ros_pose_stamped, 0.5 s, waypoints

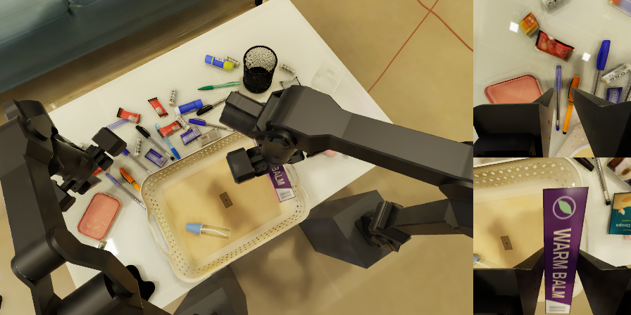R 254 -74 108, 0 0 -100, -17 -99 0, 30. L 432 275 67, 0 1 -100, 38 -92 -1, 22. Camera 178 60 651, 22 -13 -97, -50 -86 0
right_pose: {position: {x: 0.2535, y: -0.0736, z: 0.1083}, orientation: {x: 0.996, y: -0.085, z: -0.002, w: 0.001}}
right_gripper: {position: 0.0301}
left_pose: {position: {x: 0.4322, y: 0.2754, z: 0.0666}, orientation: {x: -0.981, y: -0.194, z: -0.001, w: 0.004}}
left_gripper: {position: 0.0224}

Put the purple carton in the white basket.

right_pose: {position: {x: 0.2536, y: -0.0459, z: 0.0525}, orientation: {x: 0.996, y: -0.087, z: -0.001, w: -0.003}}
right_gripper: {position: 0.0195}
left_pose: {position: {x: 0.4320, y: 0.2754, z: 0.0667}, orientation: {x: -0.981, y: -0.194, z: -0.001, w: 0.004}}
left_gripper: {position: 0.0237}
